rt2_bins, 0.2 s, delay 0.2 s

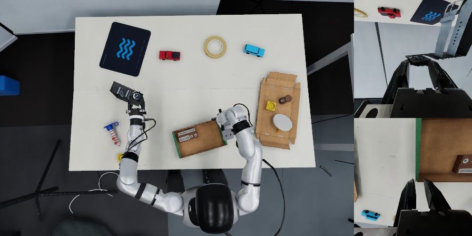R 325 -96 82, 0 -3 -100, -23 97 -3, 19. L 437 276 187, 98 -2 -19, 0 100 -6, 36. Camera 224 109 1222, 11 0 -99, -4 -100 0

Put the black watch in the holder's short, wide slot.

0 128 128 128 128 128 128 199 128 128 128 128 128 128 255
